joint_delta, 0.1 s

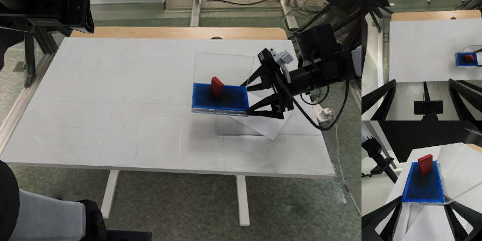R joints 24 118 69 -7 -62 -44, 337 0 82, -12 91 -39, 99 7 -14, 85. L joints 12 77 99 -83 6 12, 278 351 314, 49 -1 -87, -3 -100 0, 98. Camera -80 126 546, 59 6 -80, 6 -100 -3

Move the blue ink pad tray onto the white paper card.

R482417378684573624493
